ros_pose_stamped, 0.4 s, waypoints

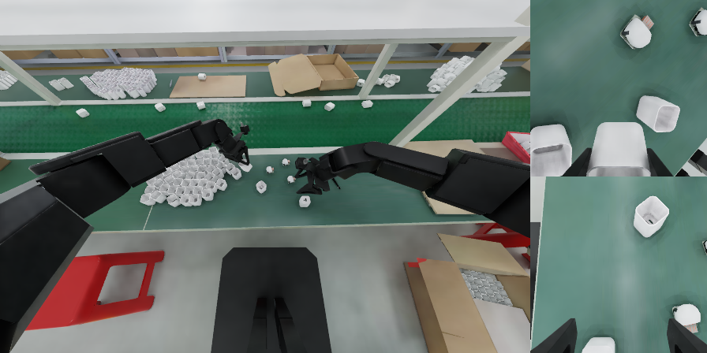R 455 -94 128, 0 61 -79, 100 0 0, 59. L 568 109 106, -15 -45 -88, -52 -72 46, 34. Base. Camera 216 24 593, 50 0 -86, 0 -100 -1
right_pose: {position: {x: 0.4552, y: -0.0936, z: 0.1276}, orientation: {x: -0.670, y: -0.669, z: -0.226, w: 0.227}}
right_gripper: {position: 0.0590}
left_pose: {position: {x: 0.5678, y: 0.1092, z: 0.1061}, orientation: {x: 0.927, y: -0.284, z: -0.004, w: 0.245}}
left_gripper: {position: 0.0341}
base: {forward: 0.0000, left: 0.0000, turn_left: 0.000}

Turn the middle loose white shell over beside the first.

right_pose: {position: {x: 0.4695, y: -0.0730, z: 0.1435}, orientation: {x: -0.598, y: -0.595, z: -0.378, w: 0.381}}
right_gripper: {position: 0.0598}
left_pose: {position: {x: 0.5132, y: 0.0589, z: 0.1235}, orientation: {x: 0.851, y: -0.138, z: -0.012, w: 0.507}}
left_gripper: {position: 0.0281}
